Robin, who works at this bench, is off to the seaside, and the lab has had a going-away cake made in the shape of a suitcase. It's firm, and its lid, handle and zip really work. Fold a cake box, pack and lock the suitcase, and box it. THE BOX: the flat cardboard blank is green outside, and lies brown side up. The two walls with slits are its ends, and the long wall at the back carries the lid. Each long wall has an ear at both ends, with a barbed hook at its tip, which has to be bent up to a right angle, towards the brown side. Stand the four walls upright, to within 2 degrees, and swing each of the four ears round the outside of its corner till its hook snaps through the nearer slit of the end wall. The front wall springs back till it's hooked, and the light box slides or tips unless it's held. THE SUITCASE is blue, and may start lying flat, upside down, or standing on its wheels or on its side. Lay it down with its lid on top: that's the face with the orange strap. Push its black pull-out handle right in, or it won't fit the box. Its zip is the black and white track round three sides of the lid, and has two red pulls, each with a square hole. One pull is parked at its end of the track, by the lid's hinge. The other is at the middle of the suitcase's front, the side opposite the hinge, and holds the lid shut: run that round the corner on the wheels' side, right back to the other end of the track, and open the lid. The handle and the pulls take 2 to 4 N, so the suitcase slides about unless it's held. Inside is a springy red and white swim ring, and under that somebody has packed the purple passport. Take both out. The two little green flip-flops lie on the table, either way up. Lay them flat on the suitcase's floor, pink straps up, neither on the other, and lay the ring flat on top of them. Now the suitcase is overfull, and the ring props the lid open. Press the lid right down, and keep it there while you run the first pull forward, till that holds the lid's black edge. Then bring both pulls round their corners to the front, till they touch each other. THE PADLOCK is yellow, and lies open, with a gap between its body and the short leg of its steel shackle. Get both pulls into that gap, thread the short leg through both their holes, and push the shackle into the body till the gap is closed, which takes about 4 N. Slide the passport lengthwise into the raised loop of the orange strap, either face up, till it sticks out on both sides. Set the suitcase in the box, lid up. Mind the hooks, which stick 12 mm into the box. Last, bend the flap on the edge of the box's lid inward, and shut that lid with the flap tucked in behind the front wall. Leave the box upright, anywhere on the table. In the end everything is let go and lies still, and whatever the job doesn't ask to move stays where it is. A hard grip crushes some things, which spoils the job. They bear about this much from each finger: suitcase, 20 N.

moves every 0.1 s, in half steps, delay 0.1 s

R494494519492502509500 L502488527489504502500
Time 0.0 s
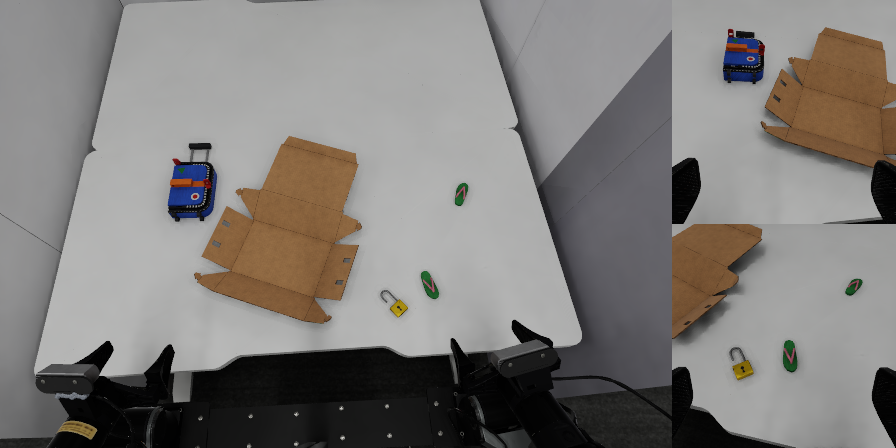C563 R557674289479553582597498526100 L420671283513550586599488493100

R488488538483506515500 L503474552479506504500
R486482548480508518500 L505464562477508503500
R480478557481510521500 L509464573481510504500
R476482562481510521500 L514472581480510506500
R474486564481510521500 L513478583480510506500
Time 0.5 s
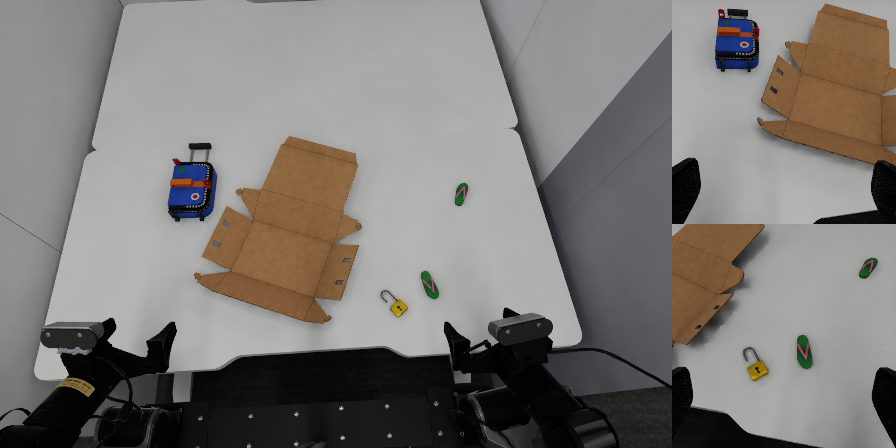C563 R554674294477561576597509522100 L420668291515562577599488491100

R465492568479512520500 L517486583482510508500
R460496573480512518500 L521494584484510507500
R458498571480512516500 L519498582484506507500
R454506572483514515500 L524506581487506505500
R452514572481514512500 L528512580487508505500
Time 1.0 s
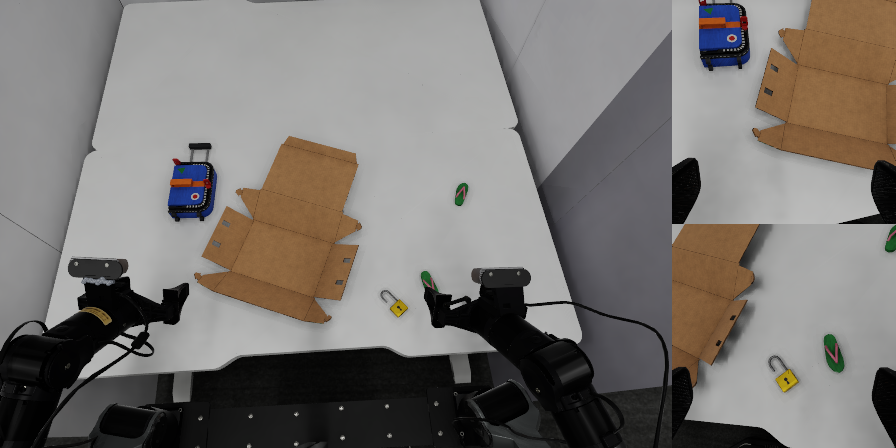C563 R546674308473572564596527511100 L424668309516575564599491485100

R446520570481512512500 L528516580487508505500
R443526566483512511460 L528522578487508505461
R440532561483510511460 L531528574487508505461
R438536558483512511460 L532532572489510506476
R438540552484510509479 L534538569488510508495
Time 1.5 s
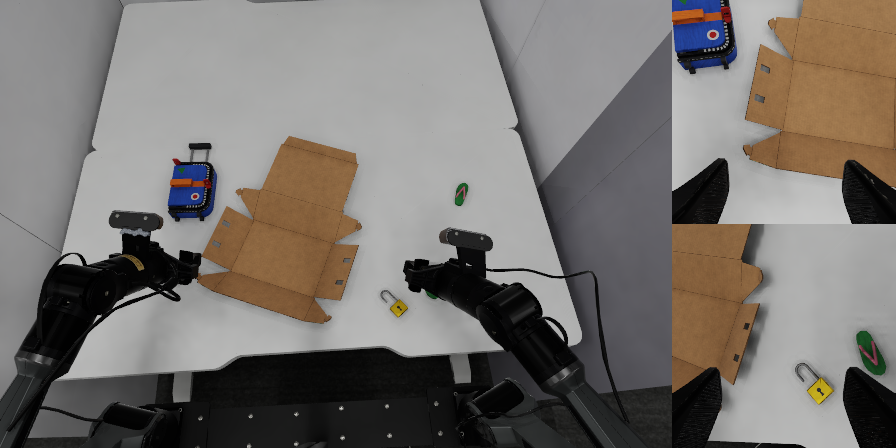C563 R536680318472579555594534498067 L429673322516583553598493482065

R437544546484510507492 L535540565490510508500
R437548544485510505500 L536544563490510508500
R458532532491508504500 L523528544493506505500
R457534528493506503500 L524530540493504503500
R452544525491506502500 L530538543493506505500
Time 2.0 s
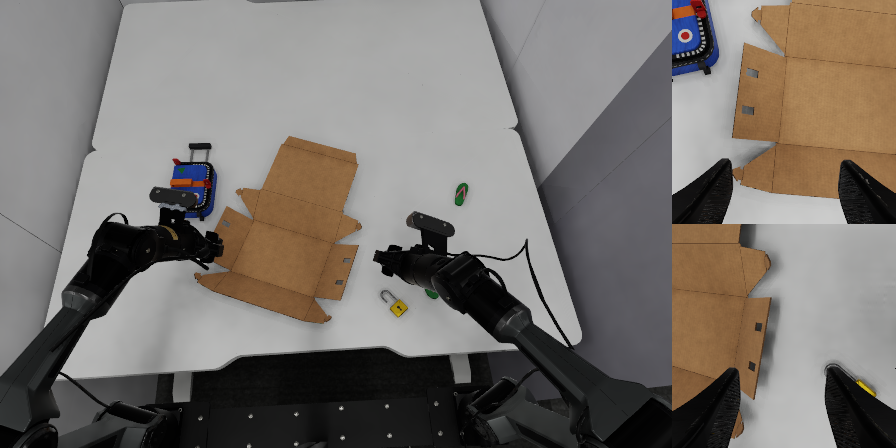C563 R524691326473585545592537486046 L435683334514590542597496476061

R443556527489508504500 L536550551491508504500
R459538522493506503500 L527534538495506503500
R459540520493506503500 L525536536495506503500
R454548517491504502500 L529544537495506505500
R445562517489506502500 L536556542492508507500
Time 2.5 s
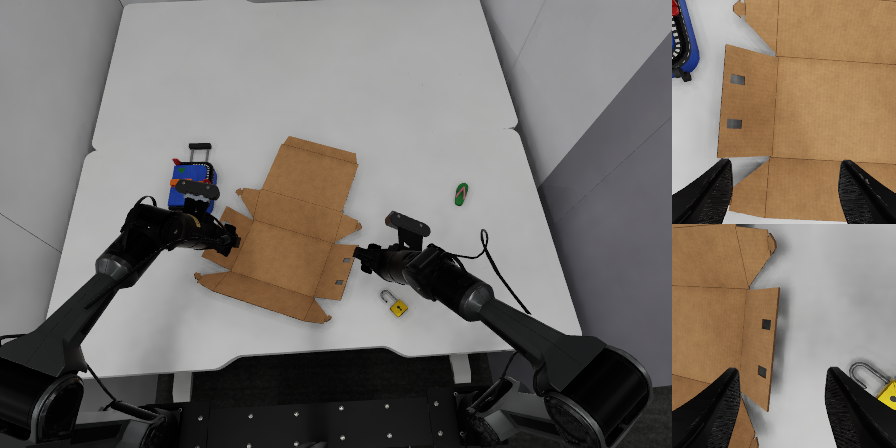C563 R516700329474588539591536479046 L439692340513592536596497473061

R460542514493504503500 L526540530495506503500
R461544510493506503500 L527542528495506503500
R457552509492506500500 L529548529493506503500
R452560506490506500500 L533556529493508505500
R462548506492504500500 L526544522495506503500
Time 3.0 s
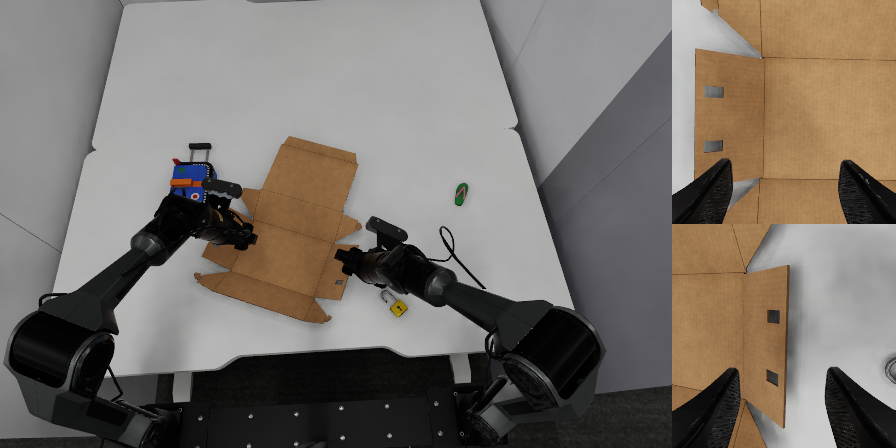C563 R507712330476592532589534471046 L445704346511595528595499468061

R476526507 L523536519497506503500
R486508507 L521532519497504503500
R491502506 L521530519
R493500505 L517526516498504502500
R493502505 L516520514
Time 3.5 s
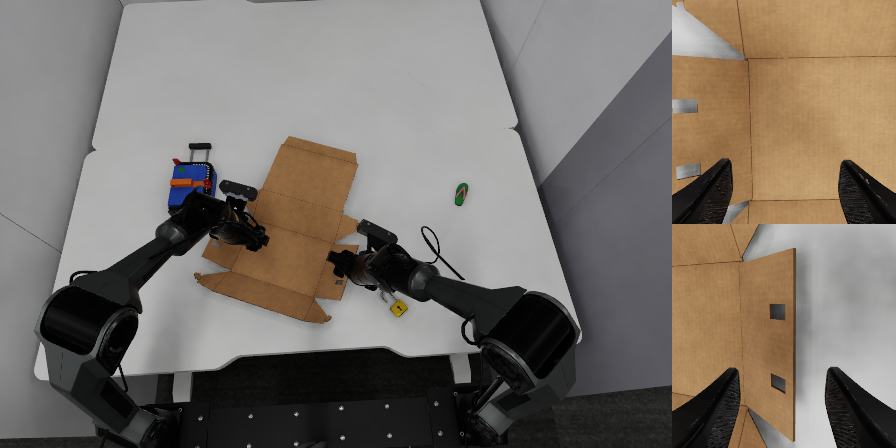C563 R504717330477593530589533469046 L448712349509597524594500465061

R493502505 L514516513
R495502503 L514514511500502500500
L514514511
L514512511500504502500
L512512511
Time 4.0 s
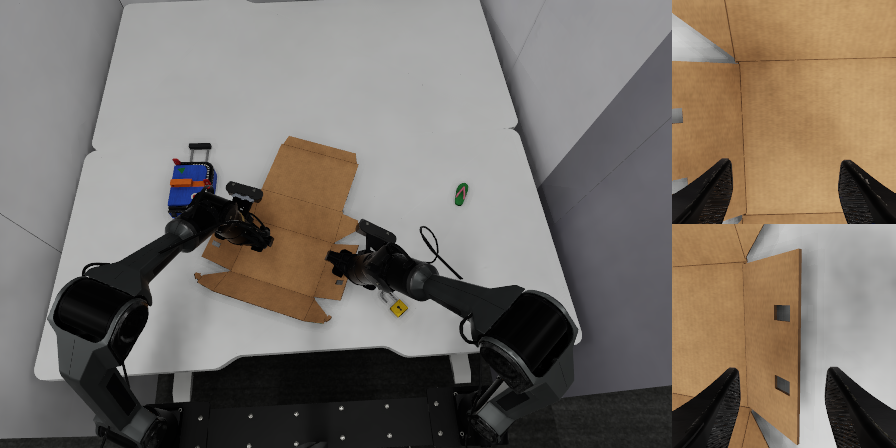C563 R503717330476592530589533469046 L450717350508597521593500464061

L510506508
L507502506
L507498506
L507498508
L507498508
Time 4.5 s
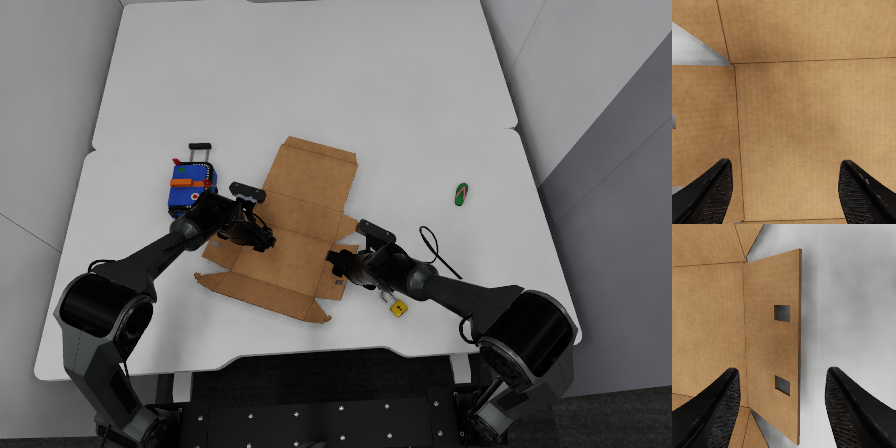C563 R503717330476592530589533469046 L450718350508598521593501463061

L505498505
hold
hold
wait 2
L500526498
L500552498
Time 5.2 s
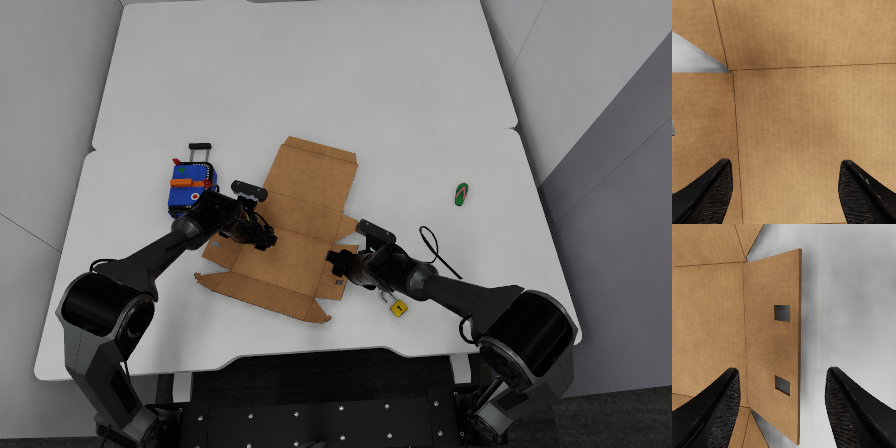C563 R503717330476592530589533469046 L451718351508597522593501463061

L499572496
L498580491
L498562491
L497542493
R492526509 L494530491496500501500
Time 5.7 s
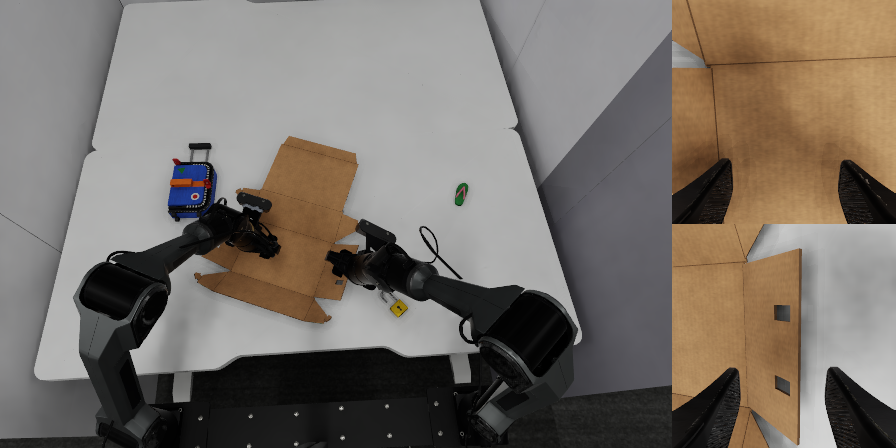C563 R503717330476592530589533469046 L452731351508597522593501463061

R482552517 L493528486494500501500
R473558523 L489532477489500504500
R468550524502498500500 L484536470487500505500
R465514521501498496500 L485532472489500506500
R461484518499498494500 L485530472489500504500
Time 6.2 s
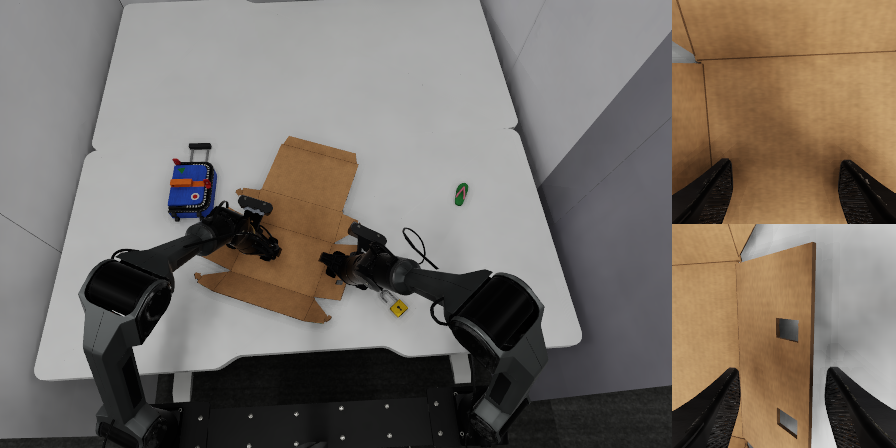C563 R499727334477593530589532469046 L452733351508597521593501463061

R462468514495500485500 L485530472489500504500
R456464515494500480500 L487532473489500504500
R445464519493500476500 L487530473489500504500
R441468520493500474500 L488530471489500504500
R441478518492500472500 L488532471487500503500
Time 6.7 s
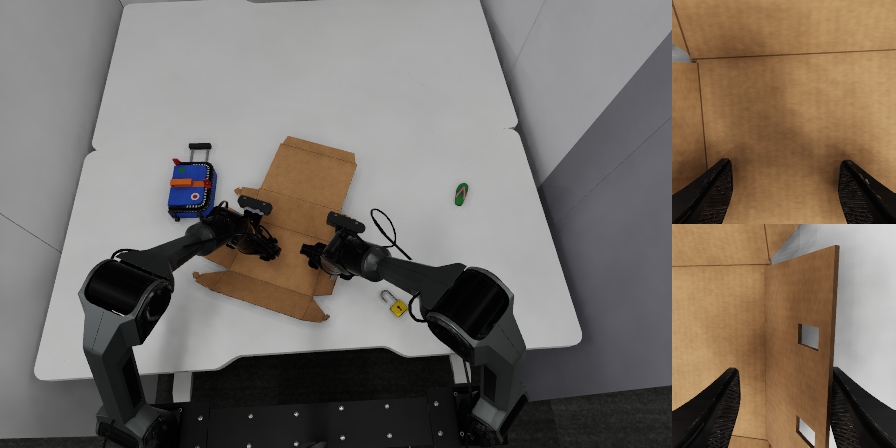C563 R492723337491597524594516469046 L451733351507597521593501462061

R448488515492500472500 L488530471487500503500
R459494510492502478500 L488530471489500504500
R484500501497502487480 L488530471489498504500
R503504495499500496480 L488530471487498503500
R508504493500500502489 L488532471487500503500
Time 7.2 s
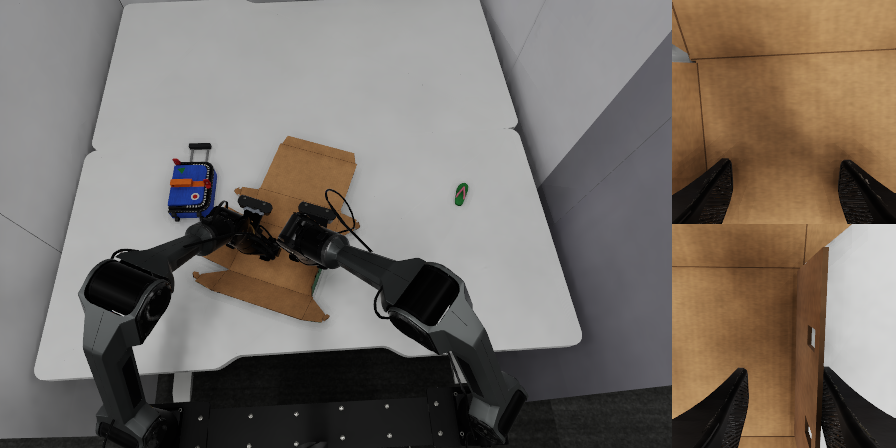C563 R486721339508598519595498468037 L451733351507597522593501462061

R510504492 L488530471489500504500
R514500493 L488530471489500504500
R518496492 L488532471487498503500
R522492494 L488530471487500503500
R517492496 L488530471489500504500
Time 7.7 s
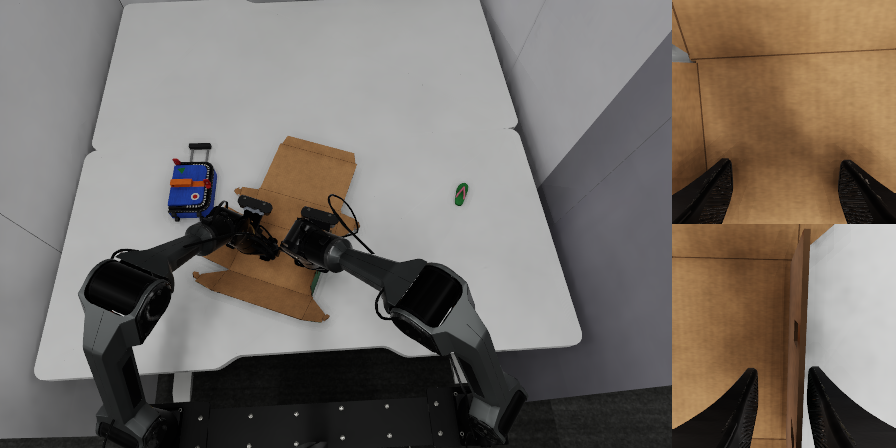C563 R487723338508598519595498470026 L451733351507597522593501462061

R513490499500502500475 L488530471489500504500
R510490500500502500475 L488532471487498503500
R510490500500504500489 L488532471487500503500
R508490502 L488530471489500504500
R508490502 L488530471489498504500
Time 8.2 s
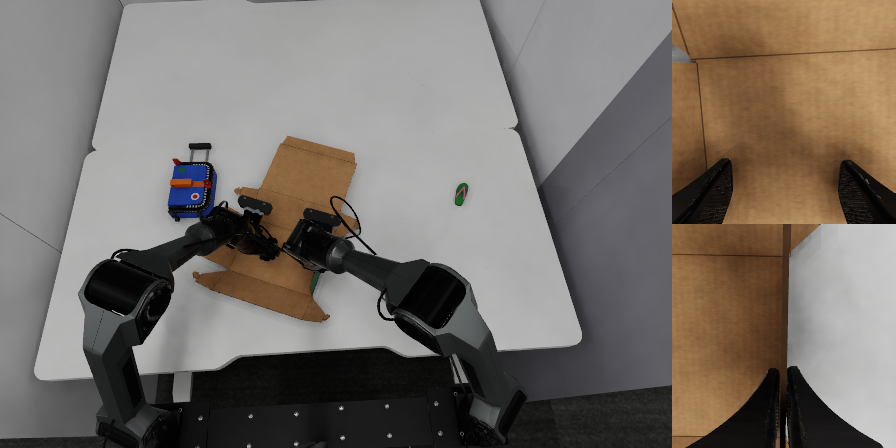C563 R488723337508598519595498469002 L451733351507597522593501462061

R508492502 L488530471487498503500
R508492502 L488532471487500503500
R506494501 L488532471487500503500
R503496503 L488532471487500503500
R503496503 L488530471489498504500
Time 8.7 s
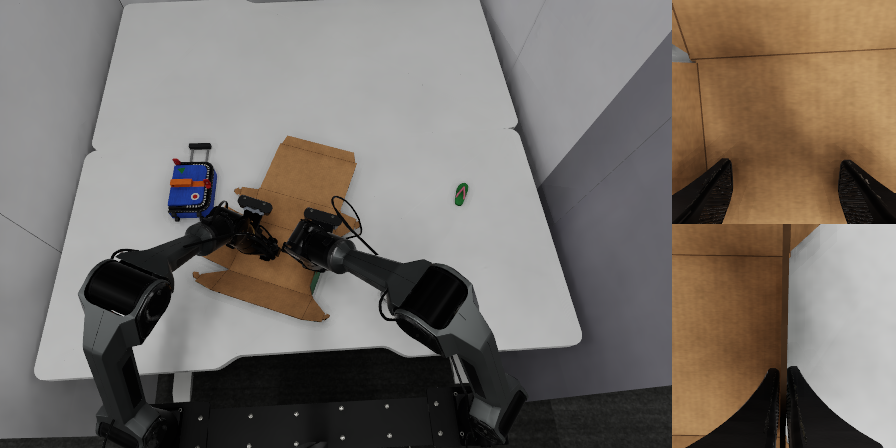C563 R488723337507598519595499469002 L451733351508597522593501462061

R503496503 L488530471487498503500
R503496503 L488532471487500503500
R504496501 L488532471487500503500
R504496501 L488530471487498503500
L488532471487500505500
L486532470487500505500
L486532470487500505500
L489502475489500504500
L490474479491500502500
L493450486493500503500
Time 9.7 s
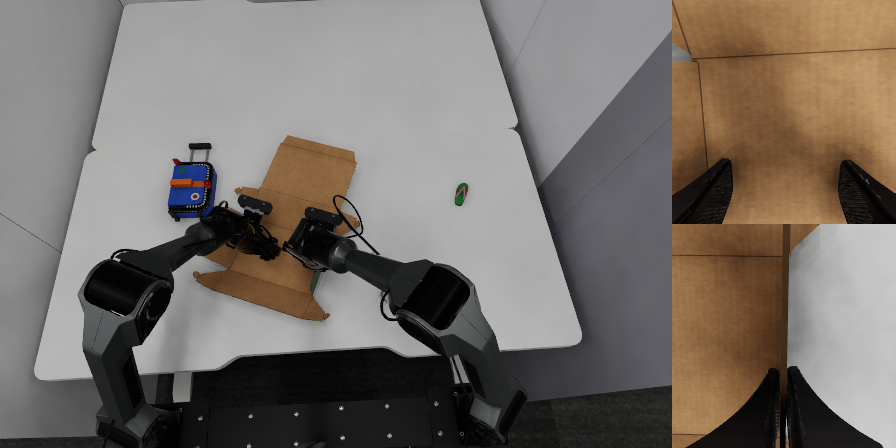C563 R488722337507598519595500469002 L451733351508597521593501462061

R498506500 L497426493498500500500
R495510497 L503410503
R495510495 L505414503505500497500
R506498491500490498499 L502444472497490485500
R517486487500486500499 L498472440491482474500
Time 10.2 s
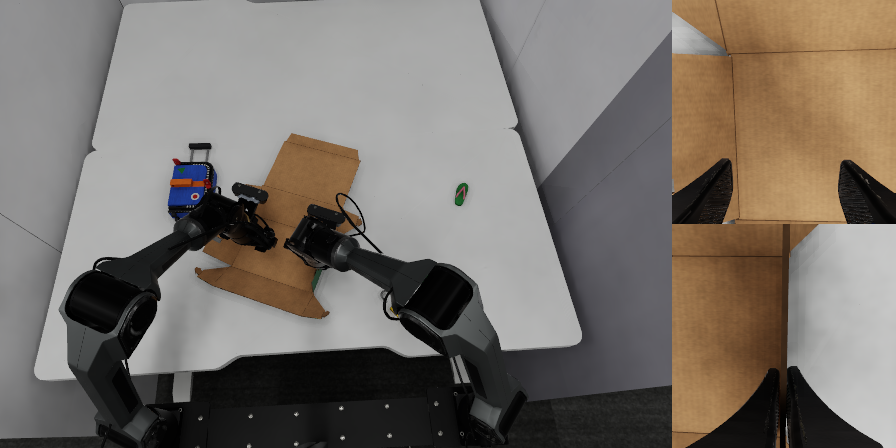C563 R489721338507598520594500467002 L451720351507597521593502463061

R543488479500478498499 L491492418487474466485
R561492474500468500499 L487500416489468465485
R573500473500464500499 L486502421491466467493
R571502474502464502499 L486500430494466470500
R549502482502472502499 L490498453496474479500
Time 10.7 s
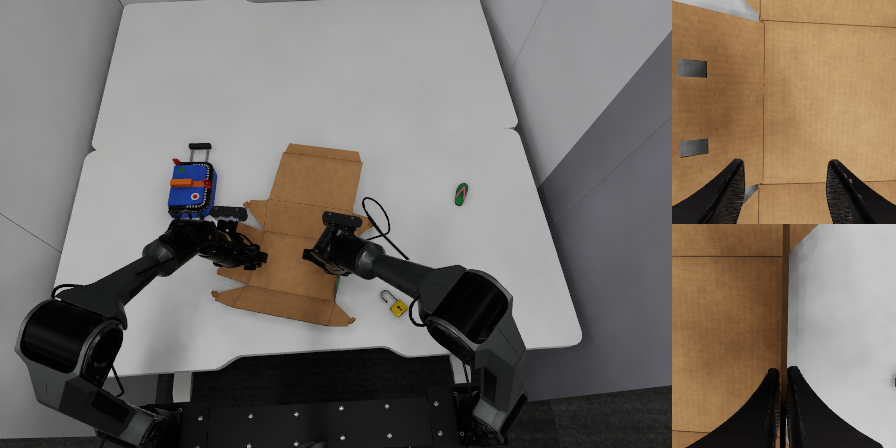C563 R501719333506598519598498481002 L450717335523596518596480481046

R540502484502476502499 L488500461497476483500
R535500487502478502499 L487500466499478485500
R536502485502480502499 L485502464499478485500
R530502486500482502499 L488500469499480487500
R518502492500486502499 L492500480500486492500
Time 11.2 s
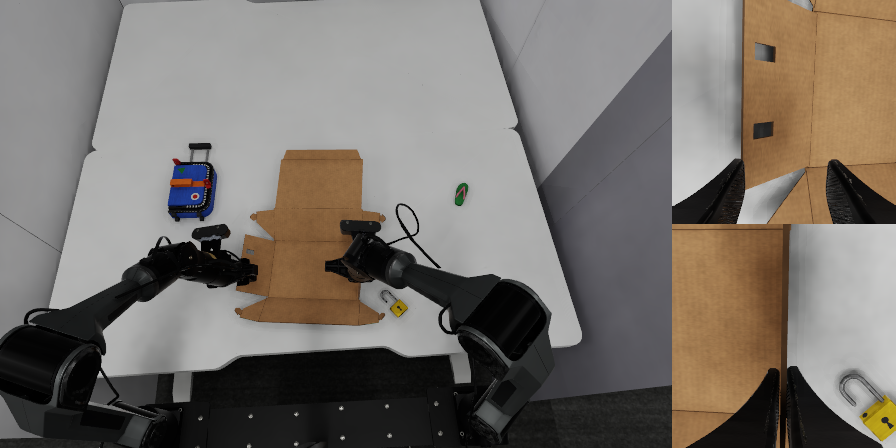C563 R511719329503598520600498495002 L448718327531593520595469497046

R509508494500490502499 L494498489499492496500
R503514495500492502499 L495498495
R502520492500494502499 L497498495
R504522491498494500499 L497498495
R506522489497494497499 L497498495
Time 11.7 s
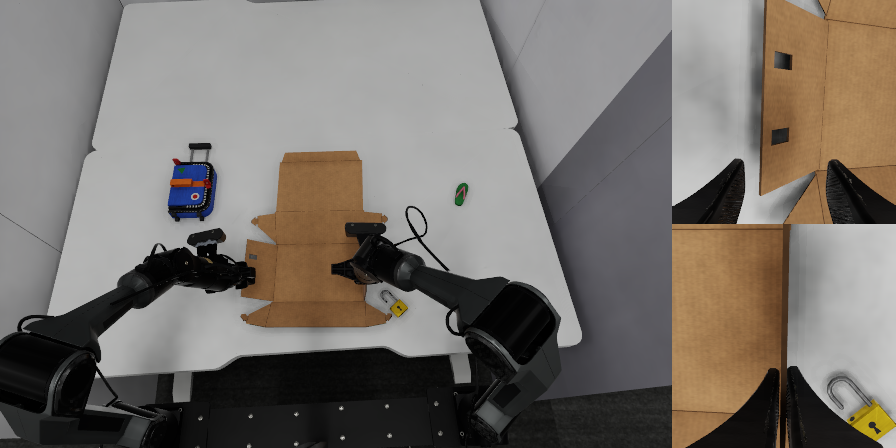C563 R513720329501598521600499499002 L447718326532592521595468501046

R506524489497496497499 L497500495
R506522489497496497499 L499500496
R506520491497496497499
R506518491497494495499
R506518493497494495499
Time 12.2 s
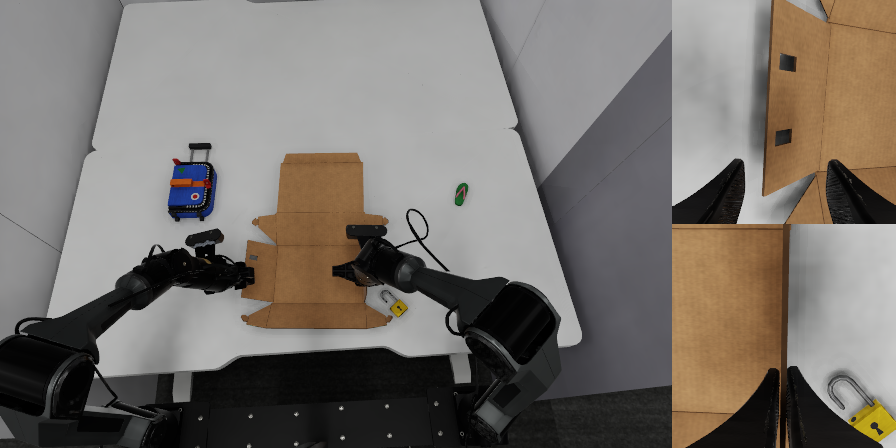C563 R513721328500598521600500499002 L447717325532592522594467502046

R506518491497494495499
R504518491497494495499
R504514493497496497499
R501508494
R501504496
hold
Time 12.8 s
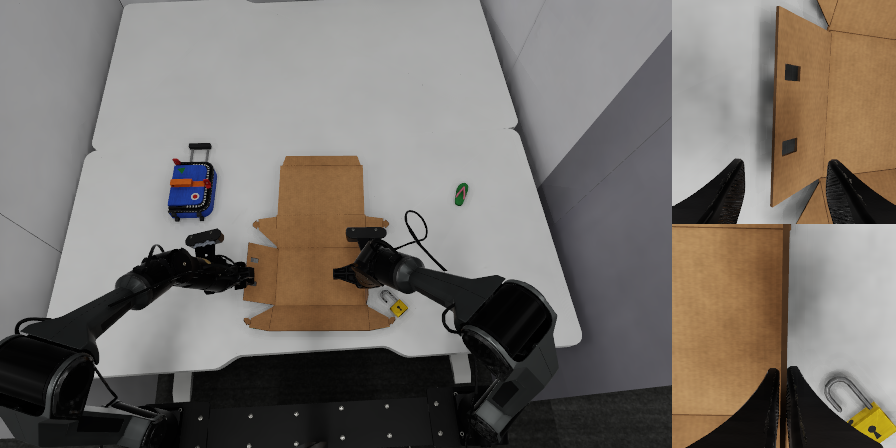C563 R514723328501598520600498501002 L447717325532592522594467502046

hold
hold
L511520517
L522540533500502500500
L528552549502504500500
L534552560506504499500
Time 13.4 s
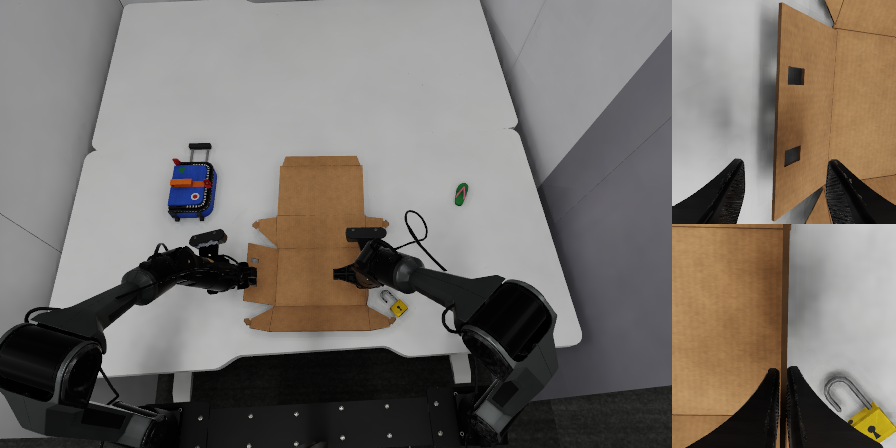C563 R514723328501598520600498501002 L448721327532593519594467502046

L539520545505502503500
L543490530505500507500
L548472516504498511500
L545470510503500517500
L554468507504502521500
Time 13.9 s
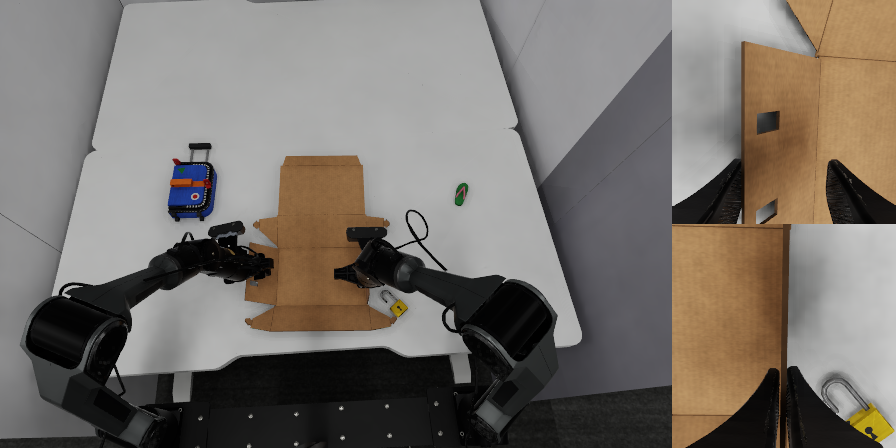C563 R514723328502598520600498501002 L454724333529593520595470501046

L563468509505502524500
R494498499 L568476508504502528500
R490498500502500502499 L568486508504502531500
R488498499 L564494507506502530500
R485496501501500504499 L562498507507502526500
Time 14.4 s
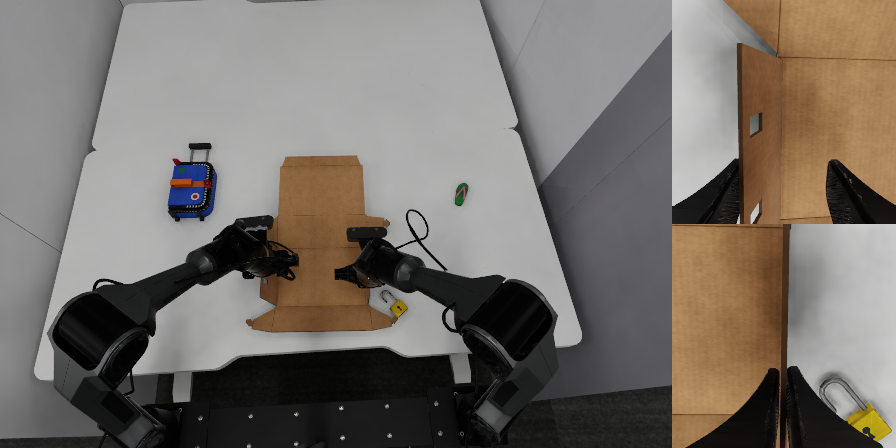C563 R515723328502598520600498502002 L464720333508598519600492501046

R484496501 L556496508508504512500
R481496502503500507499 L552494507508504500500
R477494501503498507499 L541494507508504493500
R475494503505498507499 L537494508508504491500
R475494503505498507499 L521494508505504495500
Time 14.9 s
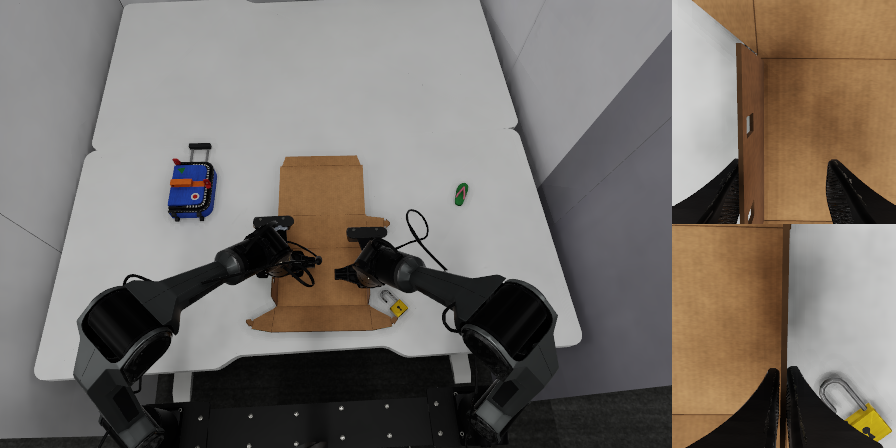C563 R515723328502598520600498502002 L469720333498598520600502500046

R475494501505498507499 L507494508505502497500
R475494501505498507499 L507494508505502495500
R475494503505498507499 L498494508505502497500
R479494504503498507499 L492494509
R481494504503500507499 L490494510504502499500
R485494505503500505499 L492496510
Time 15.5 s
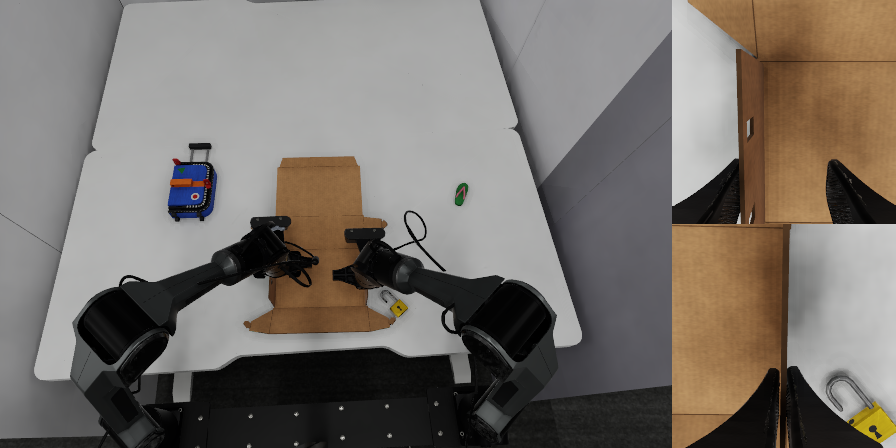C563 R513723327501598520600499502002 L467719332498598520600502500046

R488494508 L496496507
R490494508 L501496506
R500496508 L503496507
R507498506500504500499 L505498507
R513500505498504498499 L505498507
R518500504499504496499 L505498507
R516500503 L505498505
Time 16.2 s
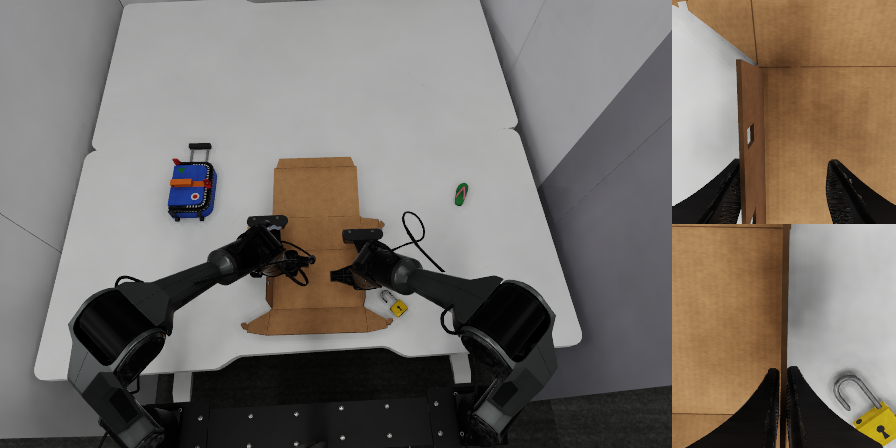C563 R512723327500598520600500503002 L466719333498598520600502500046

R516500503 L505498505
R514500503 L503498505
R514500503 L503498503
R514500503 L503498503
R514500503 L503498503
R512500502
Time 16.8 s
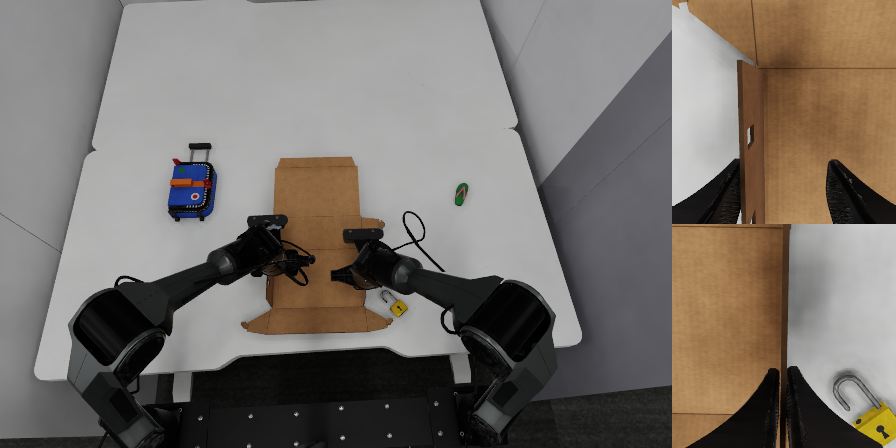C563 R512723327500598520600500502002 L466719333499598521600501500046

R512500502
R510500502
R508500502
R508500502
R506500501
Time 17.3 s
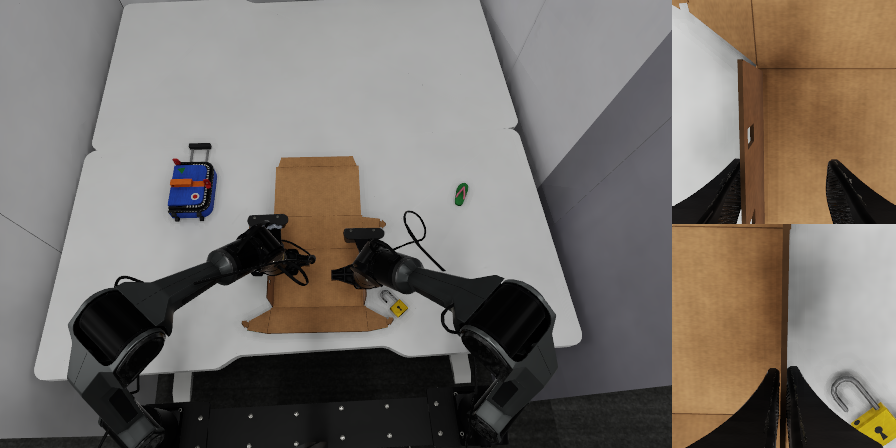C563 R513723327500598520600500502002 L466719334500598522600500500046

R506500499
R504500499
hold
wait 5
R500500498500500500540 L498472500
R500500498500500500540 L500442500
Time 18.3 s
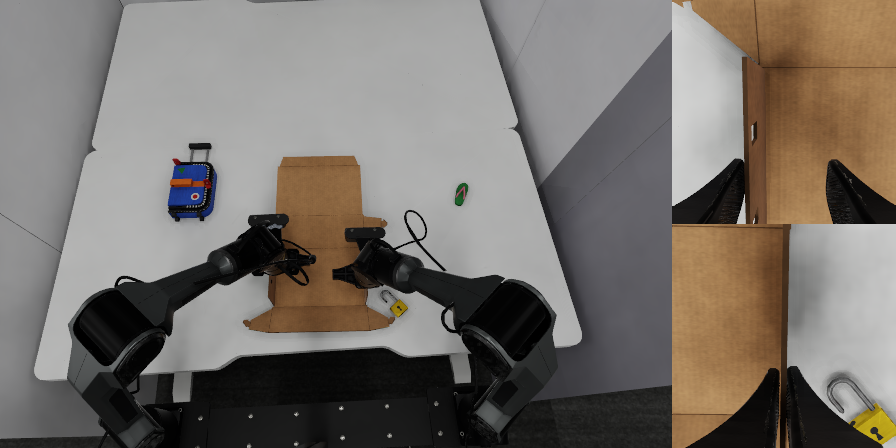C563 R514723327501598520600499502008 L467718334500598522600500500046

R498500500500500502532 L494428499499502496500
R493500503502500502513 L488432498495506493500
R493470503 L469462500489514483500
R494440501 L452488504484522478500
R493442503 L462502504487518483500
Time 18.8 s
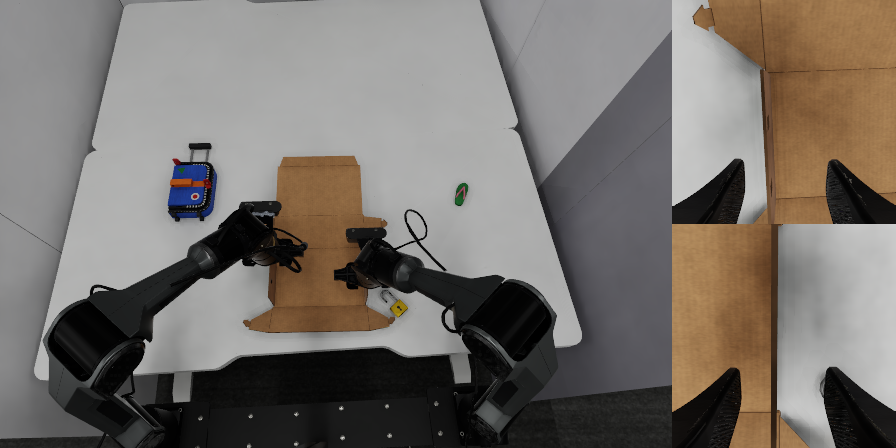C563 R515723327503598519600497502045 L465707334503598521600497496046

R480440506503500505515 L463510502488520479500
R468444507503500505515 L458510503487522475500
R444458515503502507508 L447510507484528470500
R423474516505504507500 L443510508482530470500
R410494518505506507500 L463510500486522479500
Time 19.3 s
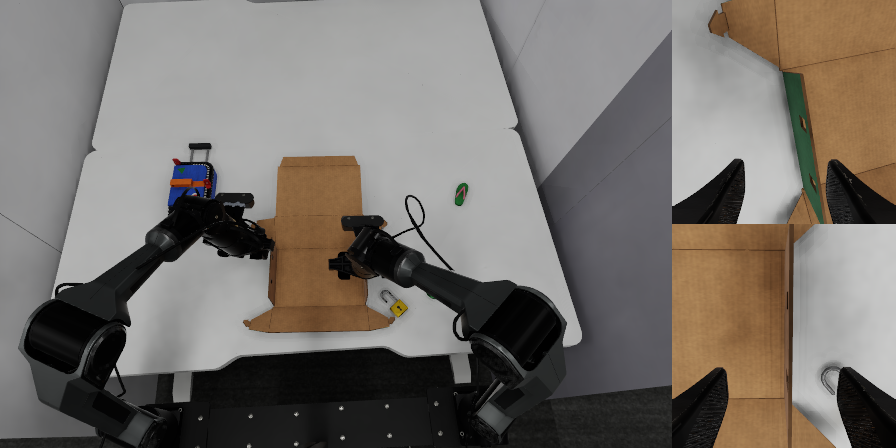C563 R510712330503598520600497500060 L453707337523597508596479480046

R406504517503510505500 L485508495492512488500
R419516517503508503500 L501504496497504495500
R431524516503506503500 L503504497
R455546509 L503504497
R472564506 L502504498
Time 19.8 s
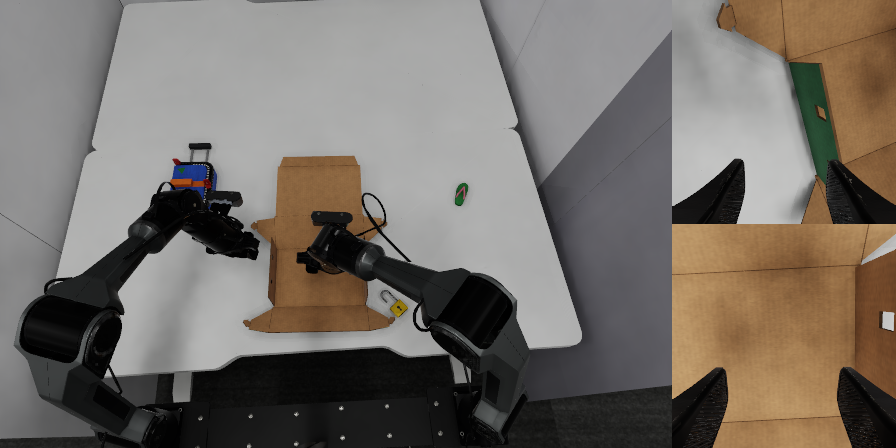C563 R496716333503598521600498495060 L450708337530595502592472474046

R481574504 L502504498
R483574503503498505500 L500506498
R485556501 L500504498
R485542503
R485534503
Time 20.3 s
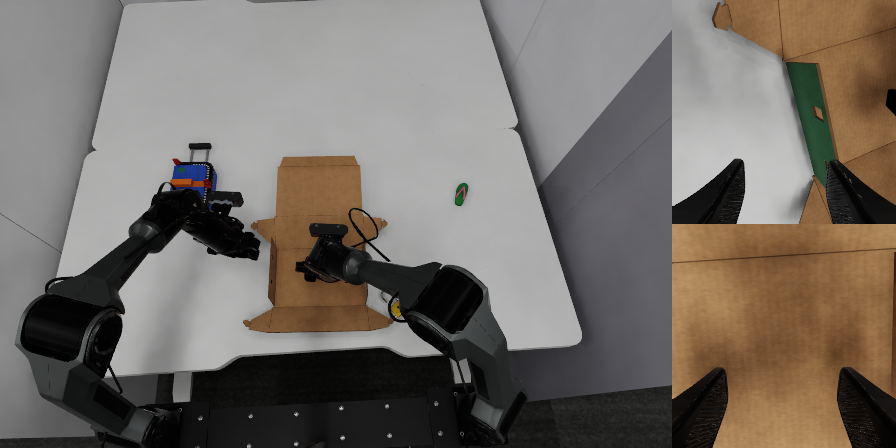C563 R495730333504598521600497494060 L450708337530595502592471474046

R492532498502498502500
R497528495500500500500
R497520495
R497518493498500500500
R500524490
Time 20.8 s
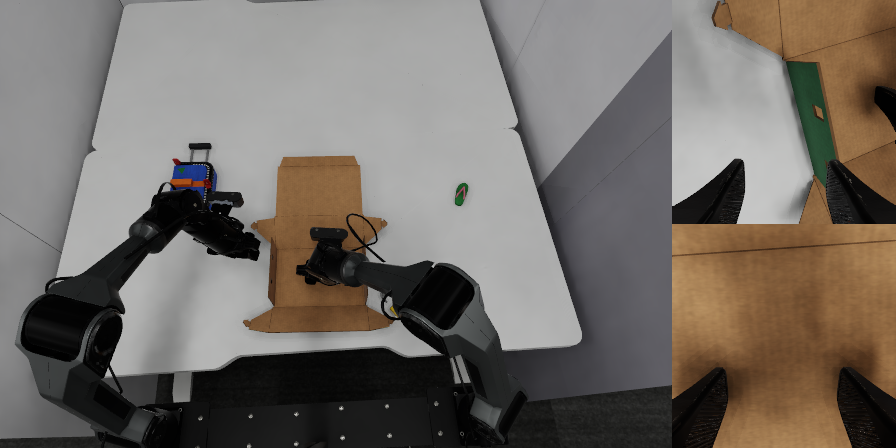C563 R495734333504598521600497493060 L450708337530595502592471474046

R502528488497498497500
R505532487495498497500
R508536483493498494500
R508536483493498494500
R508536483493500494500
R508536483493500494500
R508536483493500494500
R508536483493498494500
R508536483493498494500
R508536483493498494500
R508536483493500494500
R508534483493500494500
R508534483493500494500 L508504528498494489500
R508536483493498494500 L519510557496490479500
R508536483493498494500 L525510575498488473500
R508536483493498494500 L523508583500488471460
R508536483493500494500 L521506584500488469460
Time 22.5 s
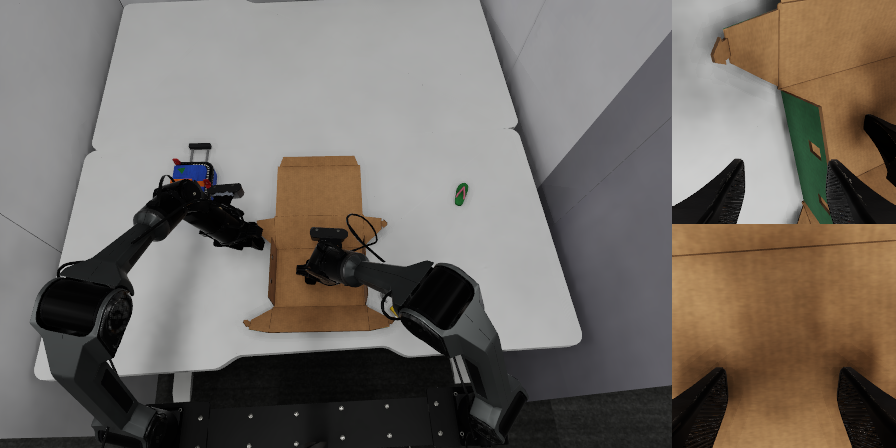C563 R495734333504598521600497493060 L453711345540592501590461481038

R508536483493500494500 L517506583500488469476
R508536483493500494500 L513506584502486470500
R508536483493498494500 L508508586504486470500
R508536483493498494500 L505506583506488471500
R508536483493498494500 L505520575505490475500
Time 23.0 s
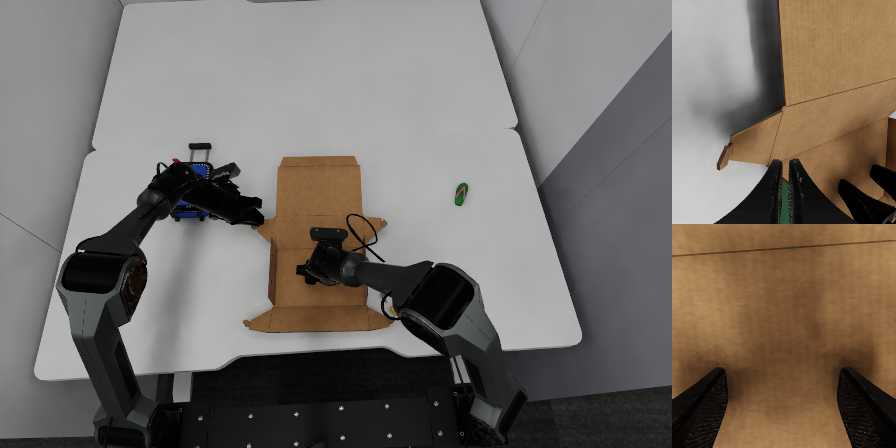C563 R495734333504598521600497493060 L455716362557582506582443492002

R508536483493500494500 L507534565507492477500
R508536483493500494500 L516548542503496484500
R508536483493500494500 L521554525504498489500
R508536483493498494500 L533544517502500488500
R508536483493498494500 L544534513499502485500
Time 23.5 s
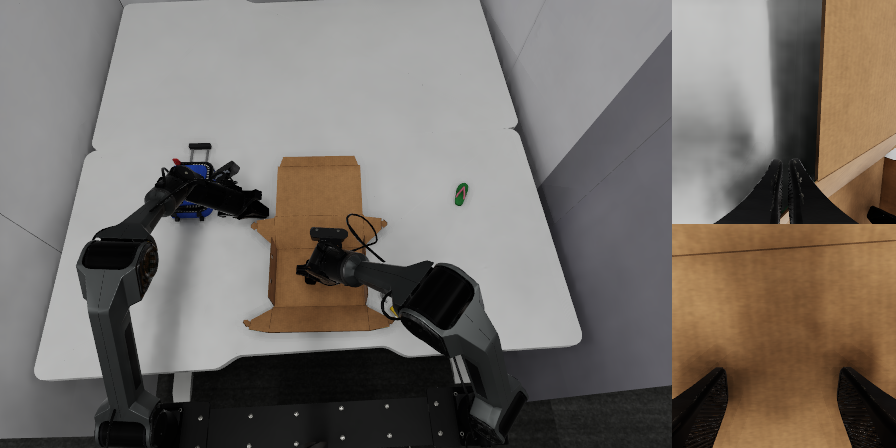C563 R495734333504598521600497493060 L457726371567574510574433497002

R508536483493498494500 L549522508497504485500
R508536483493498494500 L550510505497504483500
R508536483493500494500 L545488491496508483500
R508536483493500494500 L542472476496512483500
R508536483493500494500 L537464463495514485500
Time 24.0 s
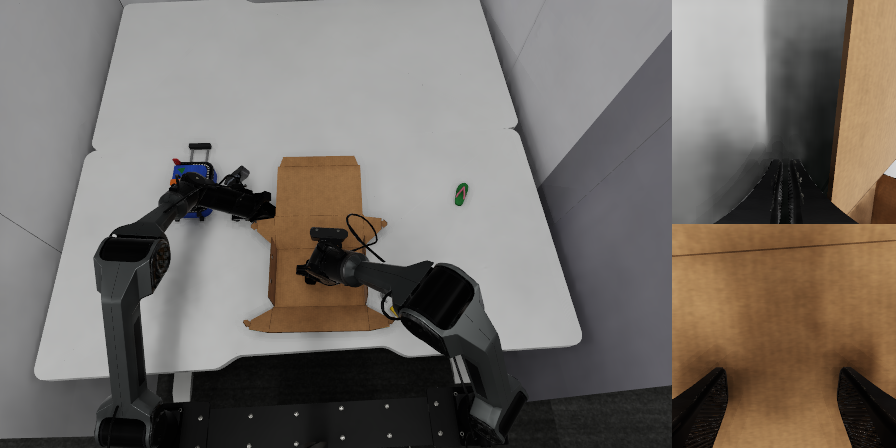C563 R495734333504598521600497493060 L463732373573568509568427500002

R508536483493498494500 L534462454495514487500
R508534483493498494500 L528464445494514491500
R508536483493498494500 L528462436493514492500
R508536483493500494500 L529464429493516494500
R508536483493500494500 L530468425493516494500
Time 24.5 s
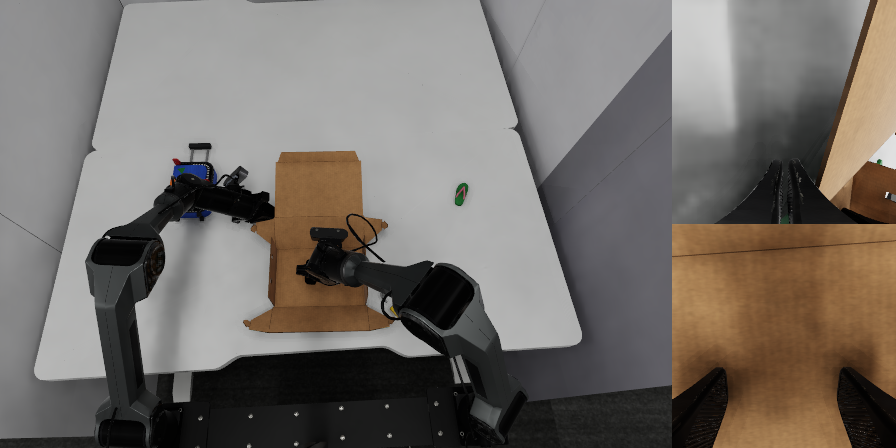C563 R495734333504598521600497493060 L464726369576564508564423501002

R508536483493500494500 L529476420493518496500
R508534483493498494500 L530484418493518496500
R508536483493498494500 L530492416492518498500
R508536483493498494500 L528498414494518499500
R508536483493500494500 L531504411492520498500
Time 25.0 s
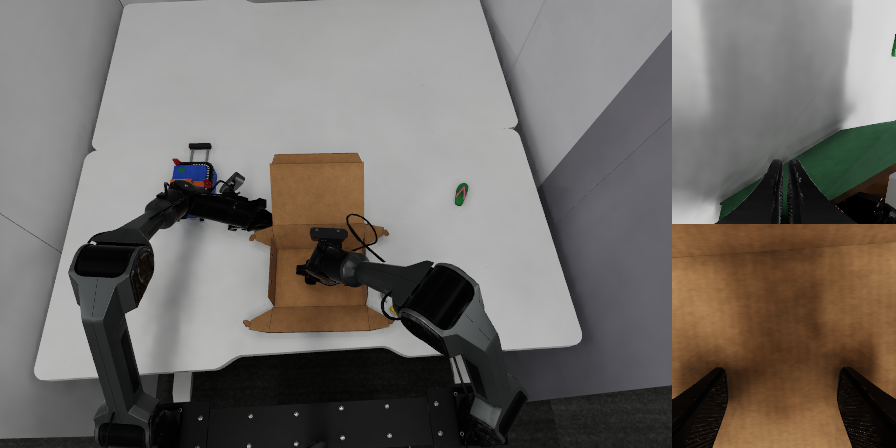C563 R495734333504598521600497493060 L464720361577564507564423501002

R506536483493500494500 L533510411492520498500
R508536483493500494500 L532512427492520498500
R508534483493498494500 L530512443492518498500
R508536483493498494500 L512504474496512501500
R508536483493498494500 L493496496500506502500
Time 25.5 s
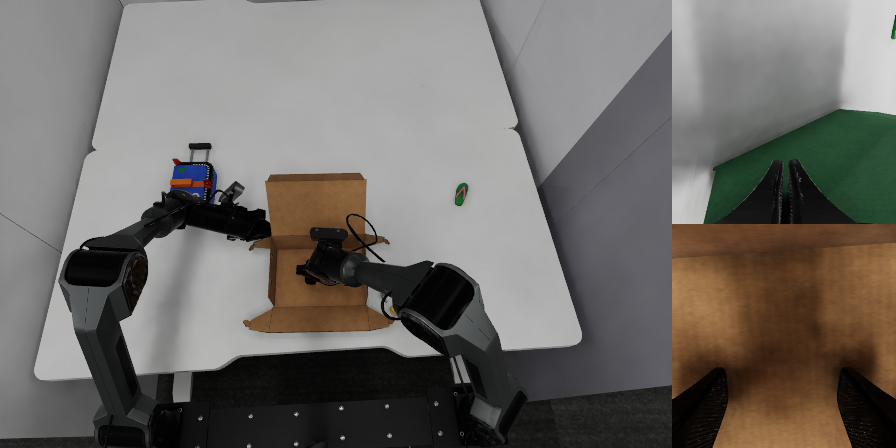C563 R495734333504598521600497493060 L464719354577563506563423500002

R508536483493500494500 L476488517502500502500
R508536483493500494500 L446462515
R508534483493500494500 L418436511
R508536483493498494500 L427434489502506511540
R508536483493498494500 L447440468502512519540
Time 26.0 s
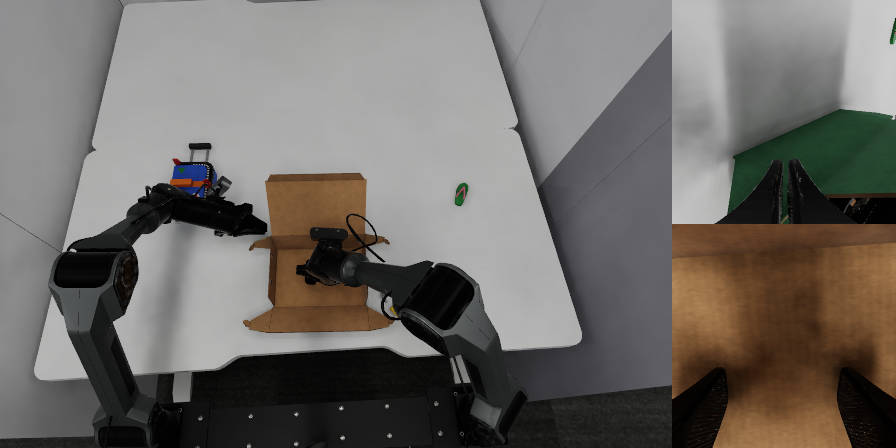C563 R495734333504598521600497493060 L456715356576564506564423502009

R508536483493498494500 L480462451502518531528
R508534483493500494500 L499482438500522537509
R508536483493500494500 L504494431501524543500
R508536483493500494500 L503500439503520542500
R508536483493498494500 L498500463505514532500
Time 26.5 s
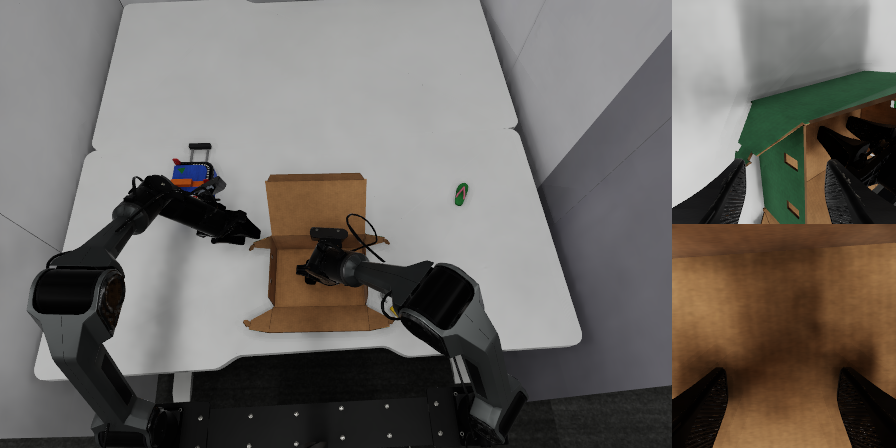C563 R495734333504598521600497493060 L452709346561579497579439493045

R508536483493498494500 L494500472508512528500
R508536483493498494500 L491498476511510527500
R506536483493498494500 L491496476511510527500
R506536483493500494500 L493496484510508521500
R508536483493500494500 L492494488510508519500
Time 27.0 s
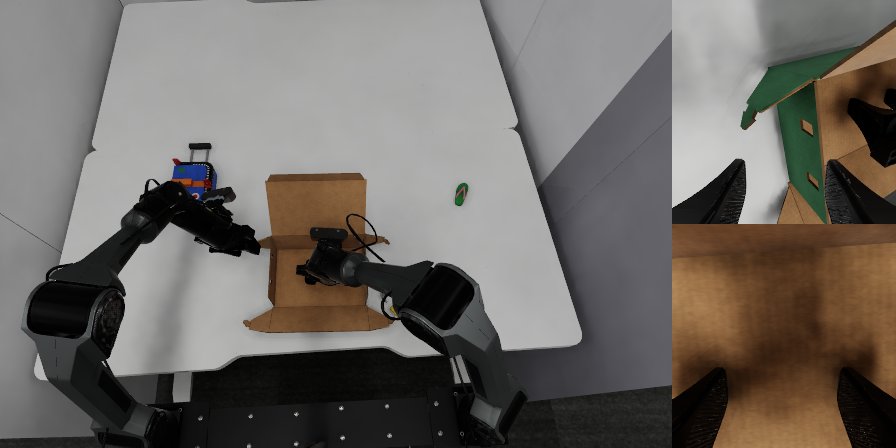C563 R495734333504598521600497493060 L451709339545589495588454485045

R508536483493500494500 L492494488512508519500
R508534483493498494500 L490492488514508521500
R508536483493498494500 L490492488514508521500
R508536483493498494500 L491492494511506517500
R508536483493500494500 L494492499508504510500
